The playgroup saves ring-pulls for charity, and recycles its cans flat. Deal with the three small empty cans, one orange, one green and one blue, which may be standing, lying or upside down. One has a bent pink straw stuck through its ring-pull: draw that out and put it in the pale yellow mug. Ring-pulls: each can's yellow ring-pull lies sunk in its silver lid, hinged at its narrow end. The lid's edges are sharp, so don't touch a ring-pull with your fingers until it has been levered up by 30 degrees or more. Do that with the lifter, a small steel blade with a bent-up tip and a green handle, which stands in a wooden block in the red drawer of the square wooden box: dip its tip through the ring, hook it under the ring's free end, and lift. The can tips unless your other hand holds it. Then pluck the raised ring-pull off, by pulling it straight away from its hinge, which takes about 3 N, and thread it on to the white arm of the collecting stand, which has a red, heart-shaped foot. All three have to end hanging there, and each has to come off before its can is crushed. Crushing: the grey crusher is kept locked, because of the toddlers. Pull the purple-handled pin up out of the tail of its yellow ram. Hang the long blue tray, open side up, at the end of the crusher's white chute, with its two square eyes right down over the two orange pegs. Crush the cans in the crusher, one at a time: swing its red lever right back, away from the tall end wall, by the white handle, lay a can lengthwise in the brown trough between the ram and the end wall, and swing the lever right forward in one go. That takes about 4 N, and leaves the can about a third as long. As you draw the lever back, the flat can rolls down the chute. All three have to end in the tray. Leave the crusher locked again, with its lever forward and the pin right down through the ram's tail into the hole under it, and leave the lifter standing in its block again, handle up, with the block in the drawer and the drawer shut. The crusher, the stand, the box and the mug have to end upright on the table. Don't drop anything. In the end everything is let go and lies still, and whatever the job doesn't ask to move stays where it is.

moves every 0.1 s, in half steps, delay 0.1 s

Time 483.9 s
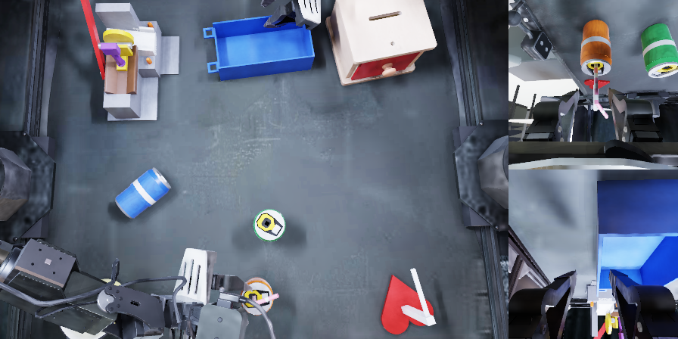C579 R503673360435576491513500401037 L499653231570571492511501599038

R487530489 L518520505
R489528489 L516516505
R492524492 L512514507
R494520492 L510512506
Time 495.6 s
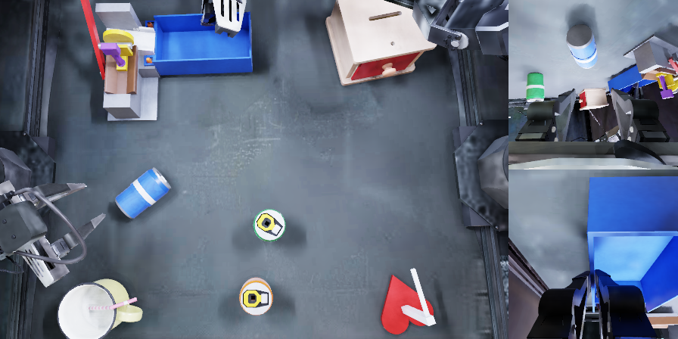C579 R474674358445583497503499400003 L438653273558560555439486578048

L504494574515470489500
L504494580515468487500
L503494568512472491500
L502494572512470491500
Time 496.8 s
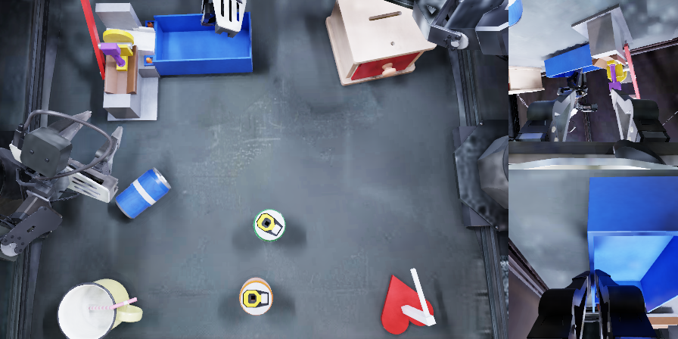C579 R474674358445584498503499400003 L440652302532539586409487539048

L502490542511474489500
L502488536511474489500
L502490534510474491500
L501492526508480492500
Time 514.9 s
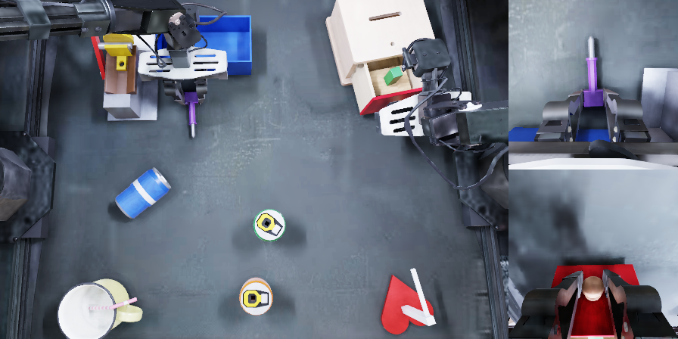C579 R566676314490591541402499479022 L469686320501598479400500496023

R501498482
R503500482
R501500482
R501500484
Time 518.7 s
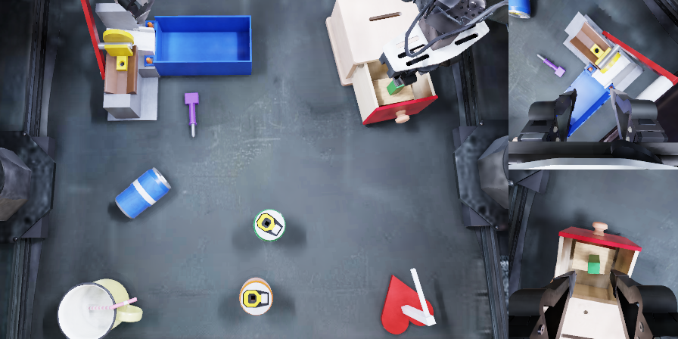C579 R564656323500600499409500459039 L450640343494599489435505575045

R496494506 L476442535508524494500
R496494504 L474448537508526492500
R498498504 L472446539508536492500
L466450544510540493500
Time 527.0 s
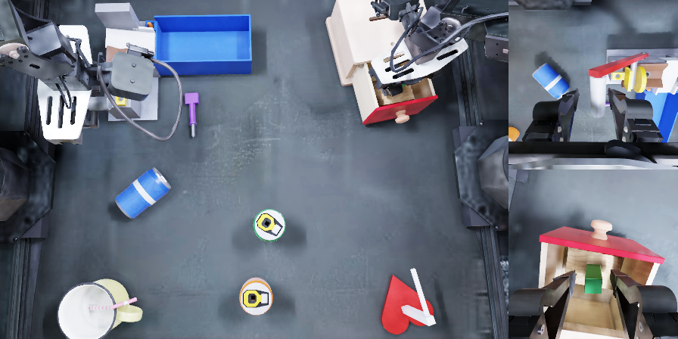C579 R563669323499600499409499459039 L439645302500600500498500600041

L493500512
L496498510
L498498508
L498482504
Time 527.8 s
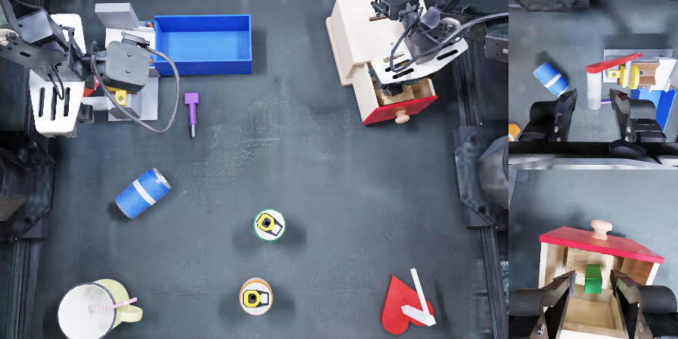C579 R563669323499600499409499459039 L439639304500600500496500600043

L549460512509470484500
L564496503507468488515
L573522492502470494515
L563530487502478498508
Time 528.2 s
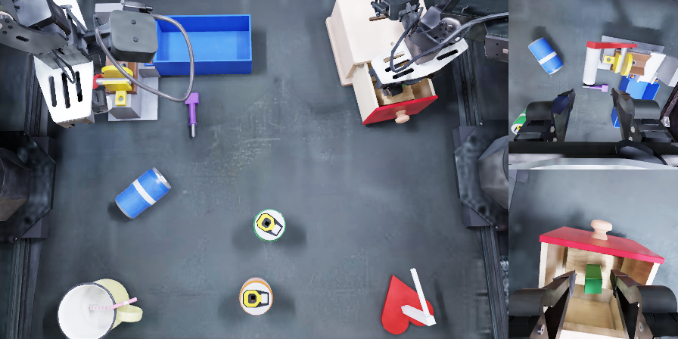C579 R563669323499600499409499459039 L447634306506600505477497597053

L553542481500482502506
L547554474500482506505
L548562468500482508500
L535544476500490506500
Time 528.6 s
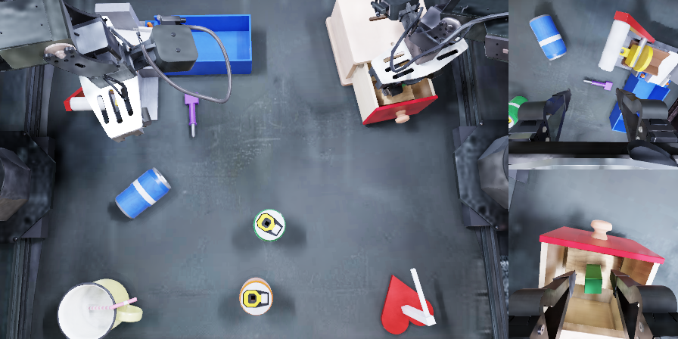C579 R563669323499600499409499459039 L456643303503600505464496593062

L527548475500488506500
L527556471502484508500
L530568465501484510500
L520550469502492508500
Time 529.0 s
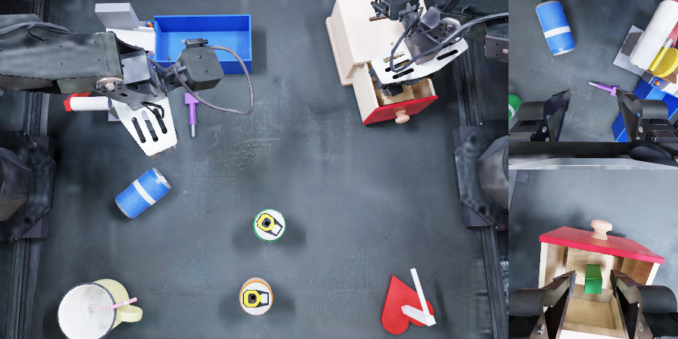C579 R563669323499600499409499459039 L462654298497600505454494589062

L515544473502488506500
L515542477502484504500
L515544477504484504500
L511538477504488504500
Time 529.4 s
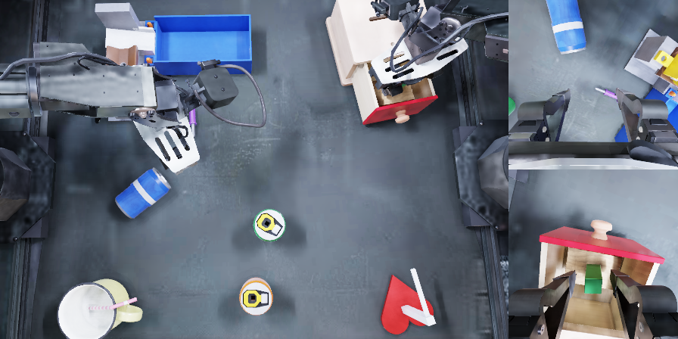C579 R563669323499600499409499459039 L465661295493600506447491584062

L509530480502492502500
L505522486502494502500
L505518488502492500500
L507516488502490498500
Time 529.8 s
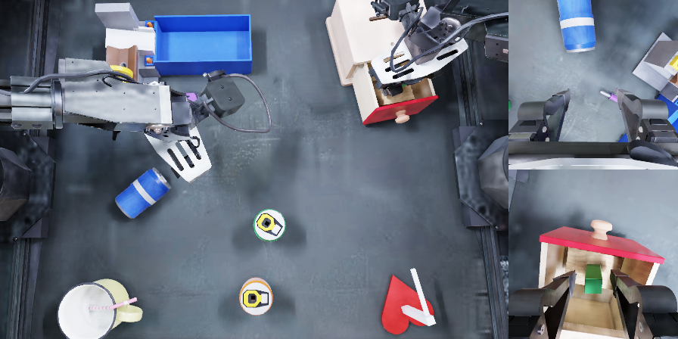C579 R563669323499600499409499459039 L467665293492599506442490581062

L507516488504488498500
L506516490504488498500
L505516488502488500500
L502512490502492500500
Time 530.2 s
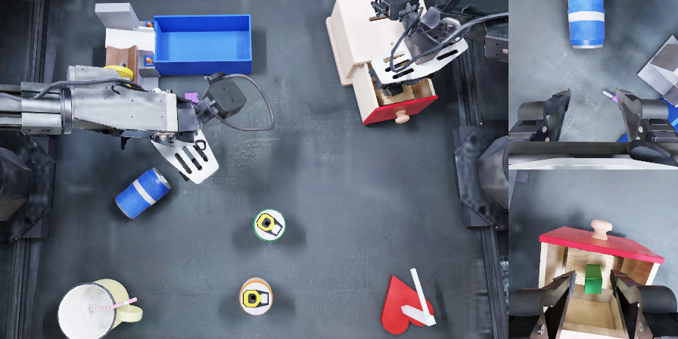C579 R563669323499600499409499459039 L468667292493599507436490576062

L500506492
L500504494
L498500494
L498500494
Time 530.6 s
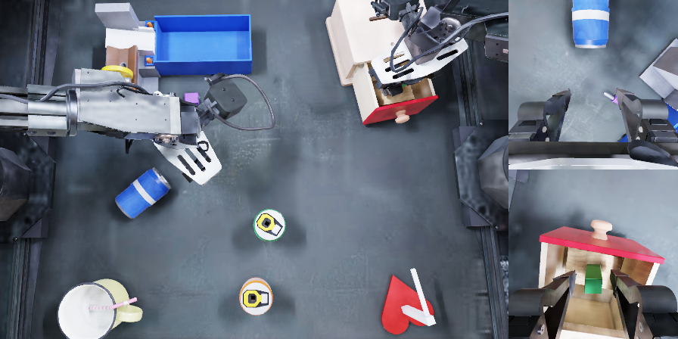C579 R563669323499600499409499459039 L469668292493599507434490575062

L498500494
L498500494
hold
hold
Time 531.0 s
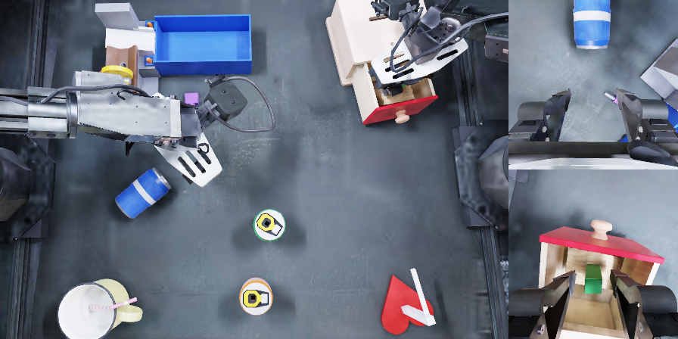C579 R563669323499600499409499459039 L469668291493599508434489575062

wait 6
L487500487
L473500477
L458496460
L446494451
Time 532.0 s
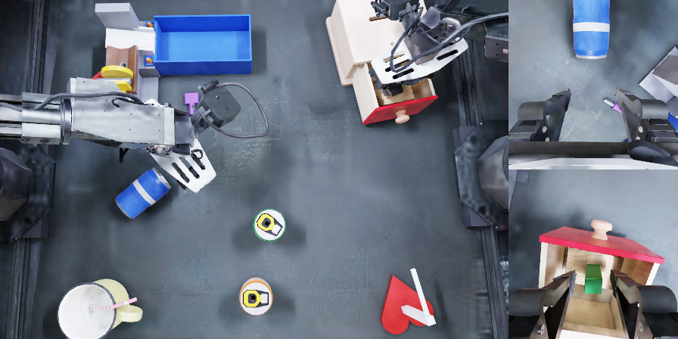C579 R563669323499600499409499459039 L465669288491599508434489574062

L464494464
L460498464
L452502460
L454514462
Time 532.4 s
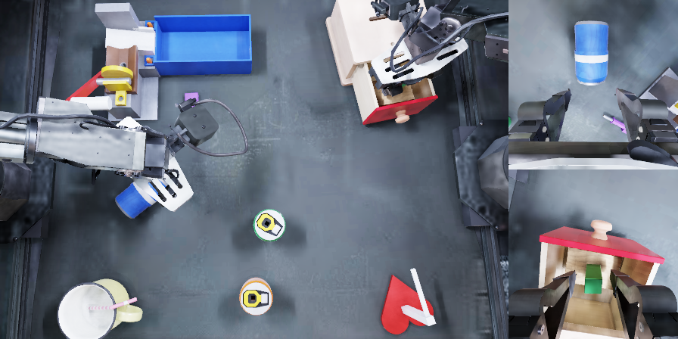C579 R563669323499600499409499459039 L457669282492599508434489574062

L462528468
L477538487
L490538498
L496536502
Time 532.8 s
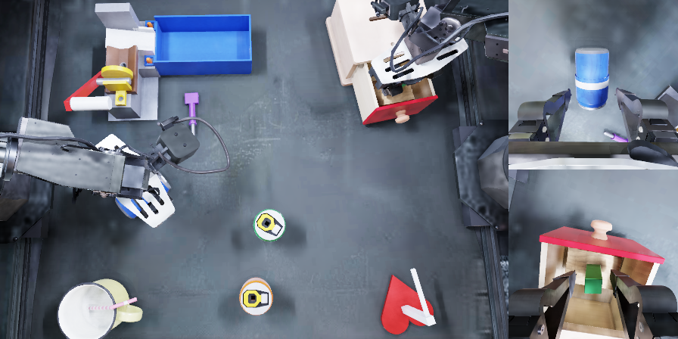C579 R563669323499600499409499459039 L451674277493599508435489575062

L494532502
L494528504
L494526504
L496526504
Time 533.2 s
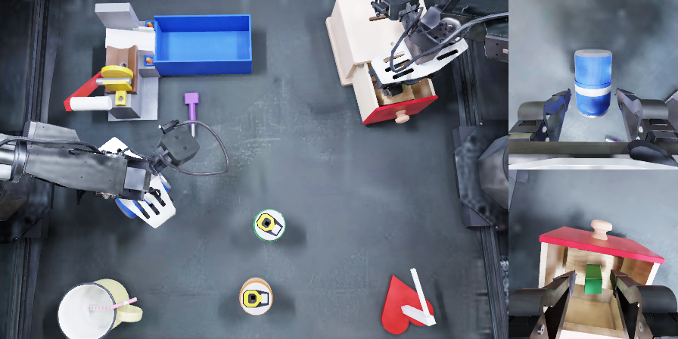C579 R563669323499600499409499459039 L451678277494599508435490575062

L496524506
L494524506
L494522506
L494518504
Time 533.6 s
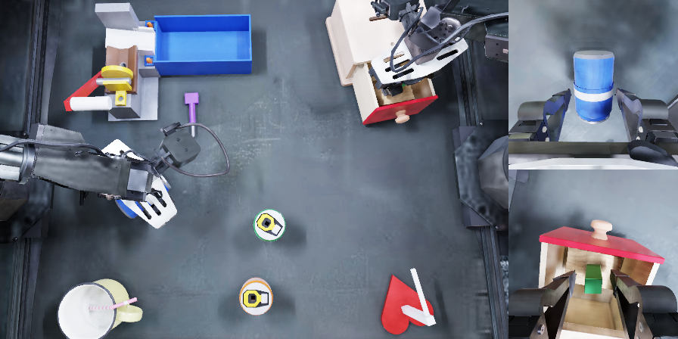C579 R563669323499600499409499459039 L451681277494599508435490575062

L496510506
L494508504
L494508504
L496508504
L496506506
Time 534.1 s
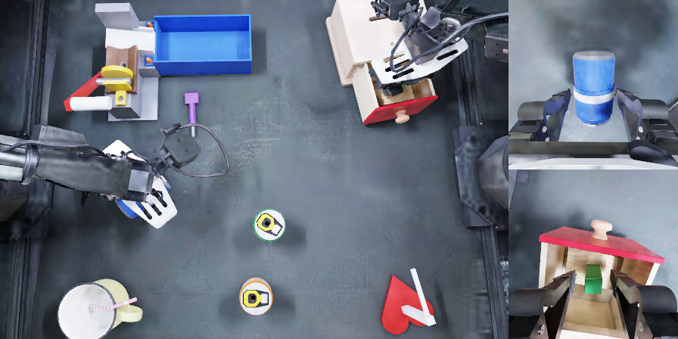C579 R563669323499600499409499459039 L451682277494599508435490575062

L498504504
L498504504
hold
hold
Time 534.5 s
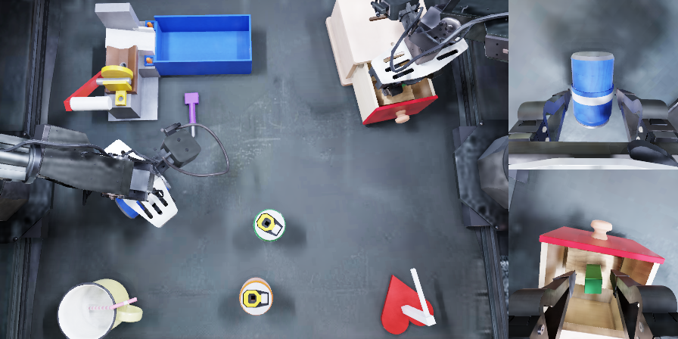C579 R563669323499600499409499459039 L451683277493599508434489575062

hold
hold
R500500500500500500460 L500500500500502500460
R500500500500498500460 L500500500500502498460
R500500502500500500475 L500500500500502500460
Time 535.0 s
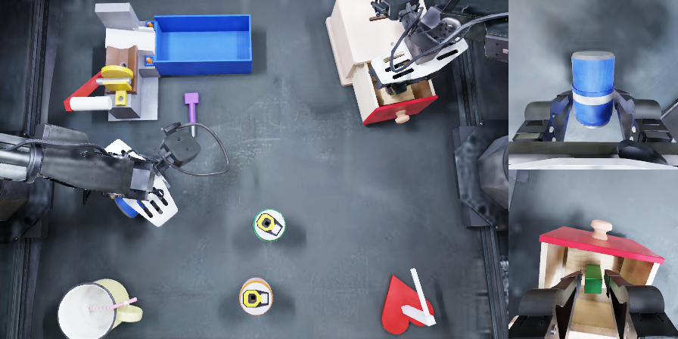C579 R563669323499600499409499459021 L451683277493599508434489575051

R500500502500500500483 L500500500500502500460
R500500502500500500483 L500500500500502500460
R502500500500500500483
R500490500502500502490 L500482500
R502484500 L498466500
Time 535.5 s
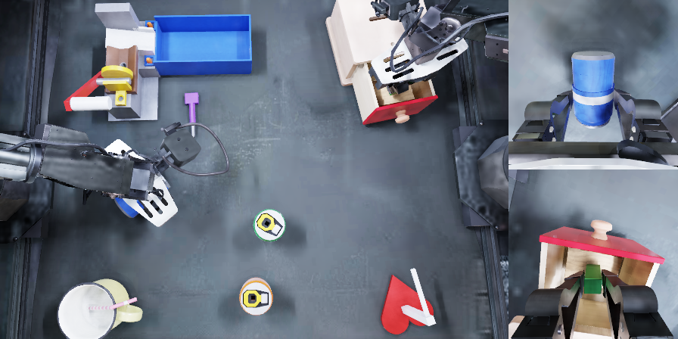C579 R563669323499600499409499459018 L450683277492599508435489575051

R502470498506500506490 L502450500506500494490
R502462498506500508490 L512440499511498489490
R504456498508500508490 L522450497521496481490
R504456498508500508490 L526462493529496477490
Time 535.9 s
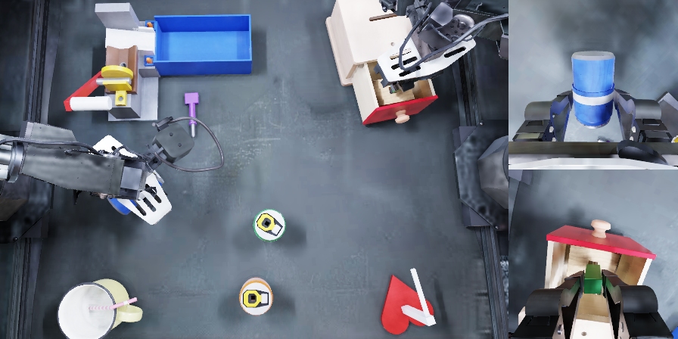C579 R564664323495600502409496459018 L449676279494599515432485571051

R502444496504502506490 L532468492533496474490
R498432498500504506490 L534470494535498474490
R484422495492510506490 L534472496533498478490
R474416491486516505490 L536472496531498480490
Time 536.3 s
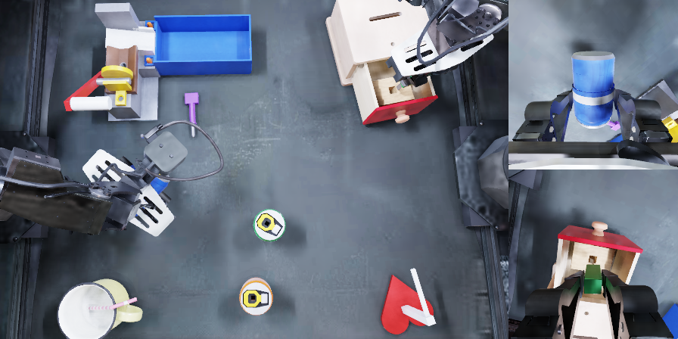C579 R564655322493600502409495460018 L454673278505595532426481565051

R472424491484518505490 L534474494525498483490
R461430484484518505490 L536474494525500483490
R451436480482518503490 L538474494525498483490
R443438473480516503490 L540472492525498483490
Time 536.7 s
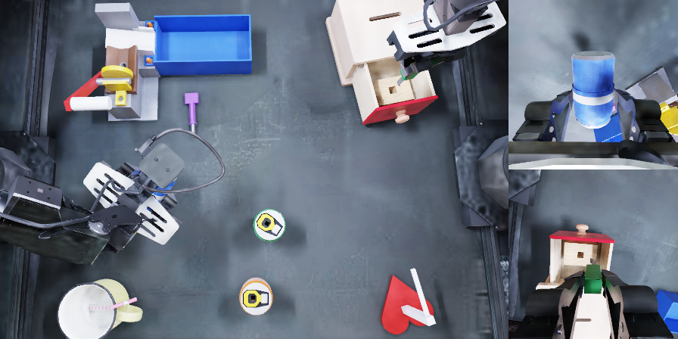C579 R558642319491599492405489472017 L458669279512586549422478558051

R457458478486508503490 L532476492517500489490
R453462478488508503490 L530476492517500489490
R443460471488512503490 L536474492519498485490
R432454465484514503490 L541472490523498483490
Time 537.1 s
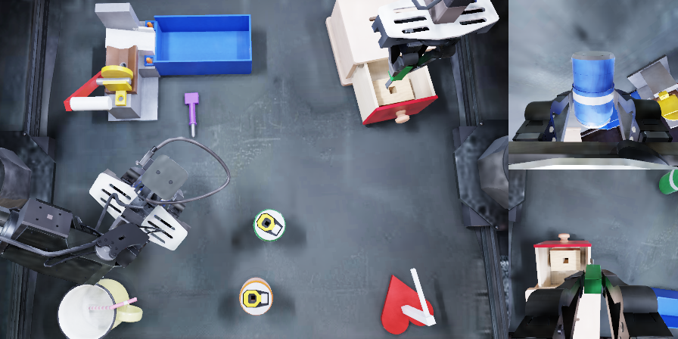C579 R550635315489598484403486481017 L463667279516579559419477553051

R449466473488508503490 L533476490517500487490
R449468473490508503490 L530474492519500489490
R439466469488510503490 L534472492521498485490
R428462462486512505490 L541468490523496483490
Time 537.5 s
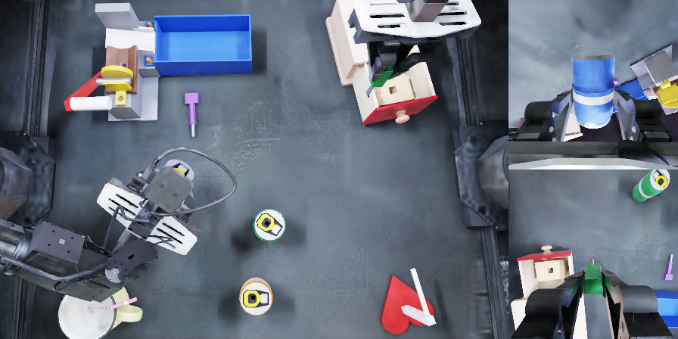C579 R542630311487597478402484487017 L467664279519572567416477549051

R447472471490506503490 L533474488517500487490
R445474471490506503490 L531474490517500487490
R436472467486510503490 L534472492521498485490
R426468458484512505490 L539468490525496483490
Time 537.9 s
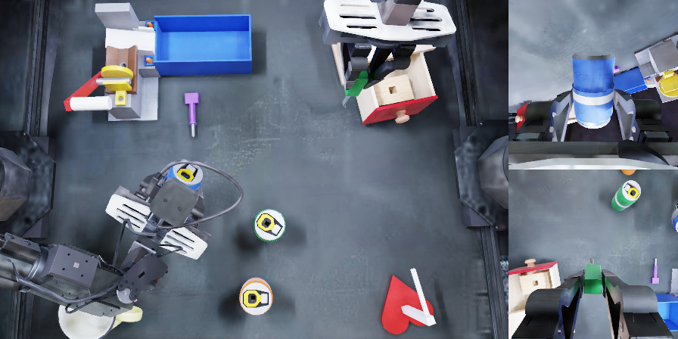C579 R532627306485595472402483495017 L471662279522563575413477545051

R447474469490508505490 L531474488517498487490
R446476467490508505490 L529474489517498487490
R436476465488510503490 L531472490521498485490
R424476458484510503490 L533468490525498481490
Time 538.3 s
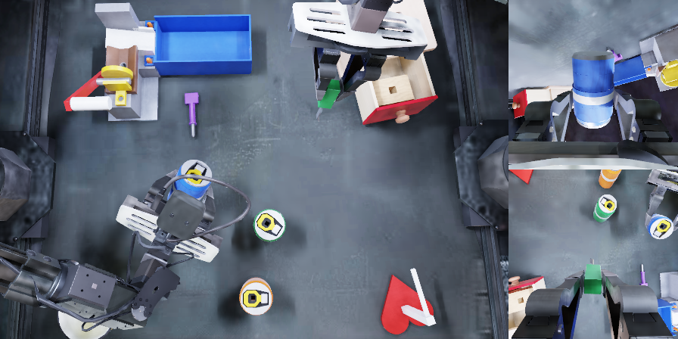C579 R522624301482592466402482503017 L476659279523552582411478539051

R448480467488506503490 L525474487517500485490
R446480465488508505490 L525474487517498487490
R438480465486514505490 L527474487519498485490
R424480456482514505490 L529470489523496481490
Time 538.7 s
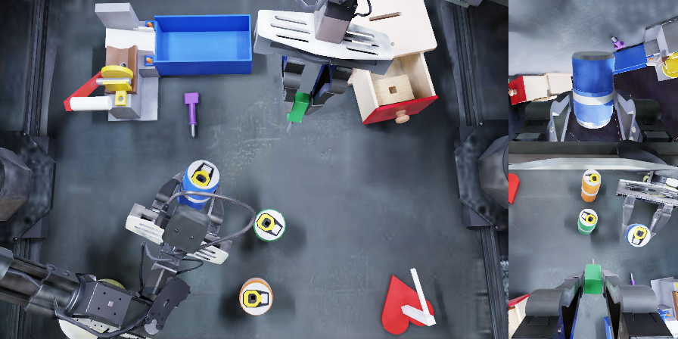C579 R511622295479589459402483512017 L480657279523540589408479533051

R446482465488508505490 L521474489517498485490
R446486467486510507490 L519474489519498485490
R440486465482516507490 L519474487523498483490
R436490461480516507490 L519476487523498481490
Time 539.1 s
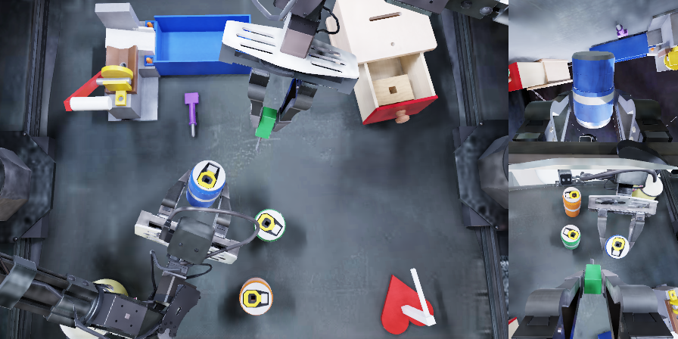C579 R502622290475585454403483520017 L482655279523529593406482529051

R457486470486510505490 L513478487515500487490
R467492476486510505490 L511478489515498487490
R469498480484512505490 L511480487517498485490
R471502483484514505490 L509480488517498485490
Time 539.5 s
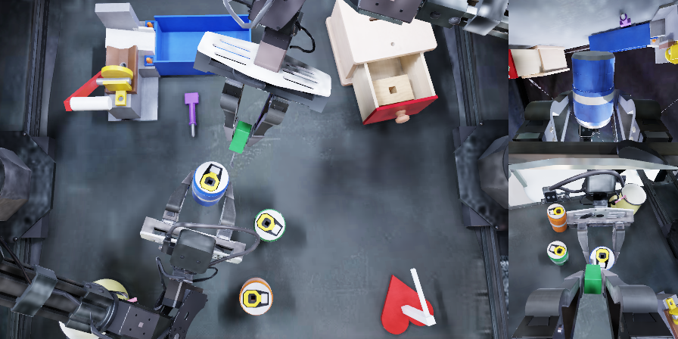C579 R494623285469579447406484530017 L484654279522516596404485524051

R479504483486512503490 L509480486513500487490
R487506485490508503490 L507482486508502490490
R493508488492504502490 L505484486504502494490
R497508490494502502490 L505484488500502494490
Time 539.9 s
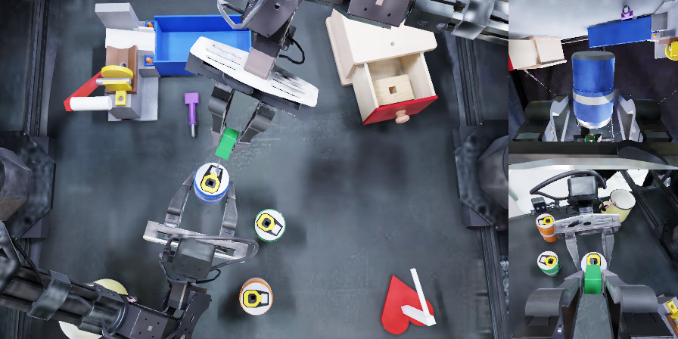C579 R491626284466576444408485537017 L484653279521510597403487523051

R498508492 L505484488500502494490
R498506492496502504490 L505484488500502494490
R498506492 L502486490
R498498494 L504490494
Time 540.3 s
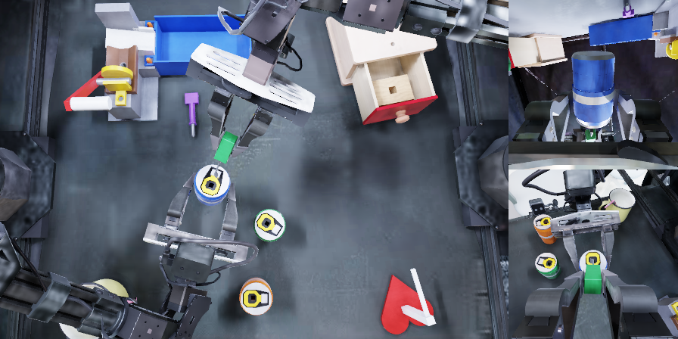C579 R490629284465575443409486538017 L484653278522509597403488523051

R500492494 L502492498
R500490494 L502494498
R500490494 L500494500
R500490494 L500496500
R500490494 L500496500
R500490494
